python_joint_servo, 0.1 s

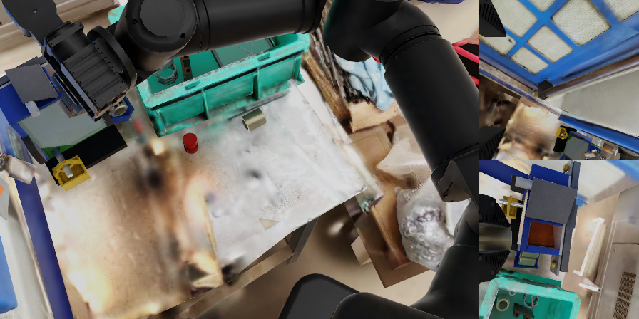R joints -85 -47 72 -95 -152 22 -90, 561 -219 260, 37 -13 -92, -36 -93 -2, 29. L joints 136 39 -171 -117 -164 69 47, 265 227 540, 56 -11 -82, -18 -98 1, 108. Camera 178 19 1032, 16 -31 -94, -88 -47 0
right.servo_j([-1.477, -0.822, 1.260, -1.666, -2.652, 0.387, -1.568])
right.gripper.move(0.029)
left.servo_j([2.366, 0.675, -2.978, -2.050, -2.864, 1.203, 0.812])
left.gripper.move(0.108)

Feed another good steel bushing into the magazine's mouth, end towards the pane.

right.servo_j([-1.659, -0.764, 1.440, -1.601, -2.667, 0.238, -1.570])
right.gripper.move(0.000)
